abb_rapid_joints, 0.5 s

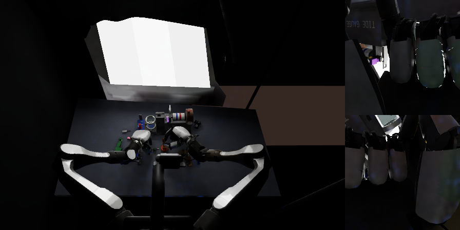R joints -43 -76 62 23 44 -42, 405 21 91, -17 96 -21, -98 -19 -6, 7, tips 30 89 67, 32 55 71, 19 75 5, 35 73 -7, 50 72 -24. L joints 44 -64 51 114 45 -82, 409 104 25, 5 -76 -65, 100 7 -1, 27, tips 38 -105 66, 38 -52 68, 19 -76 8, 34 -73 -5, 46 -74 -24. Camera -130 -3 1137, 57 -1 -82, 0 -100 2
T_ROB_R: MoveAbsJ [-43.5,-76.0,62.3,23.0,44.5,-42.0], vmax, fine, tool0;
T_ROB_R: g_MoveTo 7.2;
T_ROB_R: Set_thumb [29.7,88.6,66.9];
T_ROB_R: Set_index [31.7,55.1,71.3];
T_ROB_R: Set_middle [19.2,75.4,4.9];
T_ROB_R: Set_ring [35.2,73.0,-7.2];
T_ROB_R: Set_little [49.7,72.1,-24.0];
T_ROB_L: MoveAbsJ [44.4,-64.1,51.1,114.4,45.2,-82.5], vmax, fine, tool0;
T_ROB_L: g_MoveTo 27.0;
T_ROB_L: Set_thumb [38.4,-104.6,66.2];
T_ROB_L: Set_index [37.8,-52.0,68.5];
T_ROB_L: Set_middle [19.1,-75.9,8.0];
T_ROB_L: Set_ring [34.1,-73.5,-5.4];
T_ROB_L: Set_little [45.8,-73.7,-24.1];

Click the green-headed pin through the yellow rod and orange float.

T_ROB_R: MoveAbsJ [-43.9,-75.9,62.6,22.7,43.9,-42.3], vmax, fine, tool0;
T_ROB_R: g_MoveTo 0.0;
T_ROB_R: Set_thumb [30.2,89.4,66.9];
T_ROB_R: Set_index [31.7,54.5,71.5];
T_ROB_L: MoveAbsJ [42.8,-70.8,51.0,105.7,55.4,-78.0], vmax, fine, tool0;
T_ROB_L: g_MoveTo 33.3;
T_ROB_L: Set_thumb [38.4,-104.5,66.2];
T_ROB_L: Set_index [37.8,-52.1,68.5];
T_ROB_L: Set_middle [19.2,-75.9,8.1];
